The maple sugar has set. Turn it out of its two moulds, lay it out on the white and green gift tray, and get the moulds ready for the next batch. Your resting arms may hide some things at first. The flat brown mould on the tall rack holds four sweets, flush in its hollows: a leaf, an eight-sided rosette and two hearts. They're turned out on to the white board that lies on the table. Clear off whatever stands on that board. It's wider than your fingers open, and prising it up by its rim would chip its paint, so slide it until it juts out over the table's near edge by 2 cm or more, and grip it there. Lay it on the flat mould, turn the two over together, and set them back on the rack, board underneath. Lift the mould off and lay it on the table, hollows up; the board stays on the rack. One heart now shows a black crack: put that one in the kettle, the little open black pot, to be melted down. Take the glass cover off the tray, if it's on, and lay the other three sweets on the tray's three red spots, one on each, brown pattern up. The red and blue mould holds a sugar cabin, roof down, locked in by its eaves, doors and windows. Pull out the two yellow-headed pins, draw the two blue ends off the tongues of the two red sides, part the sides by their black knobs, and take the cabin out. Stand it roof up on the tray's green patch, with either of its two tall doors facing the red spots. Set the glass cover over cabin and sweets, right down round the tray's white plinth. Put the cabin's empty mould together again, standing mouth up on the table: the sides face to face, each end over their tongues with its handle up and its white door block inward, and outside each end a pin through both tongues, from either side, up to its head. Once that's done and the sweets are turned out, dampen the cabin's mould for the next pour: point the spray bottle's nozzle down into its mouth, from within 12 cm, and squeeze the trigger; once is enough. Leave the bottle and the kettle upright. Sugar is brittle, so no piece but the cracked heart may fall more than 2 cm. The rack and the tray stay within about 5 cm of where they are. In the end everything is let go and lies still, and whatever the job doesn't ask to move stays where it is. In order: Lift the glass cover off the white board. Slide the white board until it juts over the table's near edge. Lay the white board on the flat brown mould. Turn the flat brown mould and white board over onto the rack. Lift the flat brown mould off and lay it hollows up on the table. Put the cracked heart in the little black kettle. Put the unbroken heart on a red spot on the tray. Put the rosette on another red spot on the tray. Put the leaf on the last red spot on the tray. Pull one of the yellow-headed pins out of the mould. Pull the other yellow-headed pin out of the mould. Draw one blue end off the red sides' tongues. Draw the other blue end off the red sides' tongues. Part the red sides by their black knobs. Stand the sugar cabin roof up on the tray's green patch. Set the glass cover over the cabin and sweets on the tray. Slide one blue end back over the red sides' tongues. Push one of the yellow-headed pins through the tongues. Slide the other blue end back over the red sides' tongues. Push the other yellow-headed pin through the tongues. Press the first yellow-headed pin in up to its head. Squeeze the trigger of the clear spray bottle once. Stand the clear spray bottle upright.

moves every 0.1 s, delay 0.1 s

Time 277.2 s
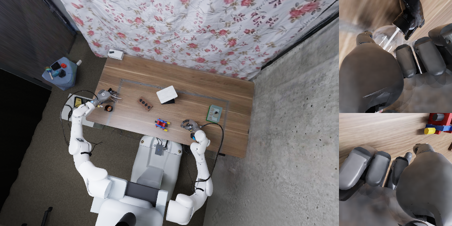C579 R525803286422563497450436442010e557763175 L371818350505597523536477590059e359736239

L498475499
L498485499
L498495499
hold
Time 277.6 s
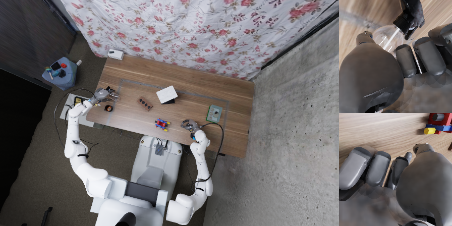C579 R525803286422563497450436442010e557763175 L371810351505597524536476590059e355734235

hold
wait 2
L503497498505501506490
L505495496510501512490
L507498488511502515490
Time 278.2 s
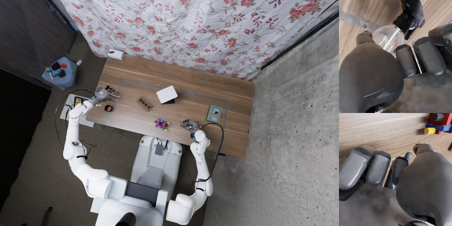C579 R525803286422563497450436442010e557763175 L371808352499596529537473589059e353734232

L507505483510503517490
L508505483511503517490
L509502485511502516490
L509502485511502515490
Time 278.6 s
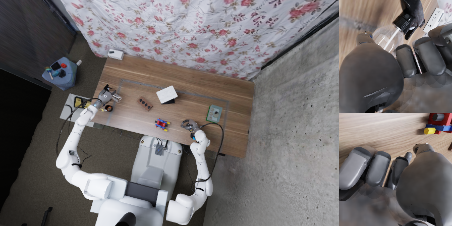C579 R525803286422563497450436442010e557763175 L373805349479586546546467583059e346733218

L508501487511503515490
L508501488511502515490e498509481
L509499489511502515490e500512482
L510498489512501513490
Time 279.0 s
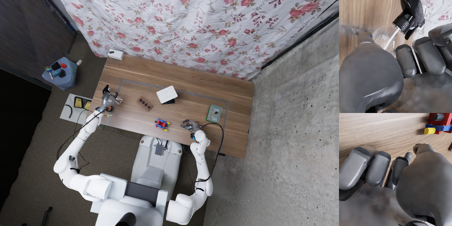C579 R525803286422563497450436442010e557763175 L375804346462570561556465575059e344734211

L510498490512501513490
L510500490511502513490
L510500490511502514490
L509498491512501514490
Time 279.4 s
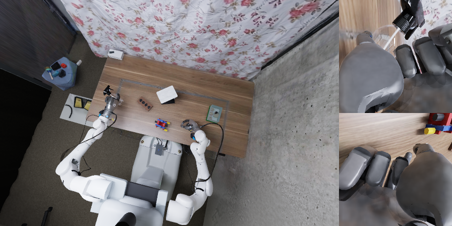C579 R525803286422563497450436442010e557763175 L378801344451548572565466567059e344738207

L510498492512502514490
L510498493512502513490
L508496494512501513490
L508496494512501514490
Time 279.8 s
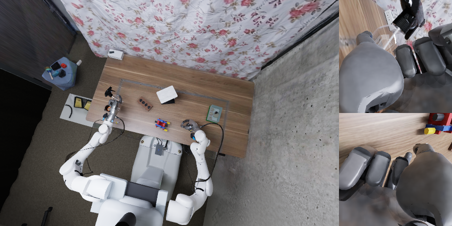C579 R525803286422563497450436442010e557763175 L381799341445523580574470559059e347742205

L508496494512501514490
L507496495512501513490
L507496495512501513490
L507497495512501514490
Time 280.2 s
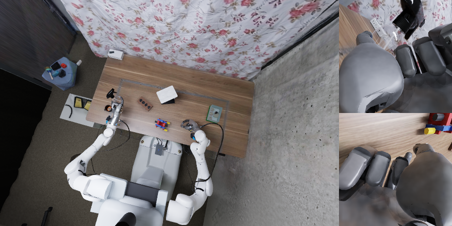C579 R525803286422563497450436442010e557763175 L384796338445496583582477553059e350748204

L507498495512501514490
L505504497508501508490
L502508500504500503490
L502508501503500502490
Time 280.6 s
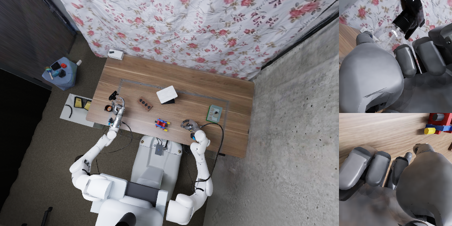C579 R525803286422563497450436442010e557763175 L386796336449476582586483549059e354753205

L503507500502500502490e506504509
L502507500502500502490e505502510
L503506501502501502490
L502503502
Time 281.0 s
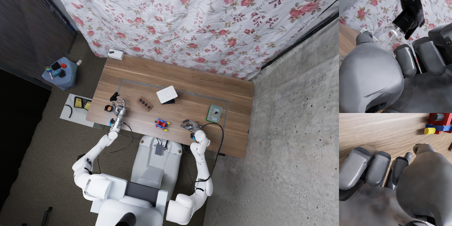C579 R525803286422563497450436442010e557763175 L387800335450472582586485548059e357755207

L502501501
L502500500
L502500500
L502500500
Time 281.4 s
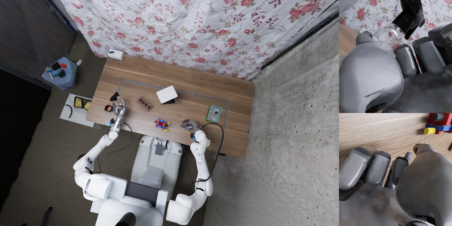C579 R525803286422563497450436442010e557763175 L387800336450471582586485548059e358755208

L502499500
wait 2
L501503500501500500490
L501506500
L500506500501500499490
L500505500
L500507500500500499490e504501509
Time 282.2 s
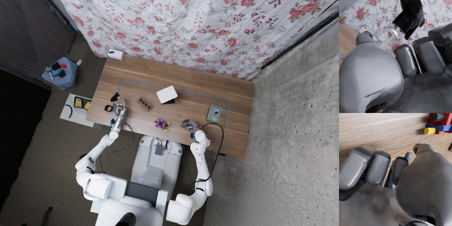C579 R525803286422563497450436442010e557763175 L387802336450470581586483547059e360757208

L500500500
L500500500500500500490
L498498499
L499496499
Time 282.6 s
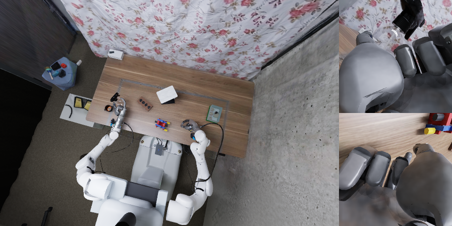C579 R525803286422563497450436442010e557763175 L387801335449471581586482547059e360757208

L498497500
L497501499
L497501499
L497501500
L497501500
hold
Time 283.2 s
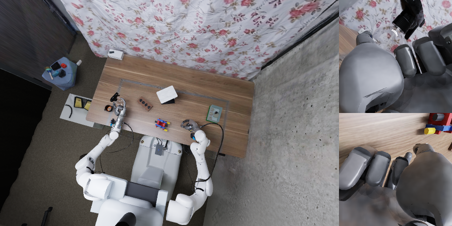C579 R525803286422563497450436442010e557763175 L387800335449471581586481548059e359757208

hold
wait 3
L501495496500502500490
L502490492500503500490
L504492480500508500490
